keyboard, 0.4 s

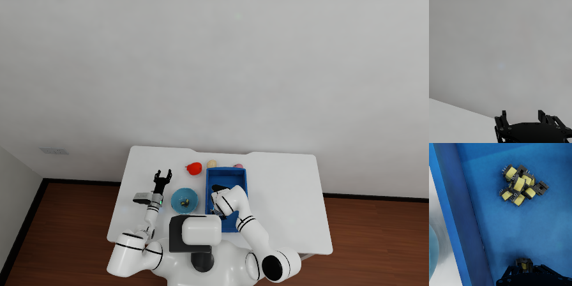R 36 1392 394, 0 100 0, 97 0 -24, 14. L -264 1263 610, 15 6 99, 92 -36 -12, 62. Camera 1417, 1 84 54, 100 -1 0

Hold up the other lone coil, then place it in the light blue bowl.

R> r27 q1 x14
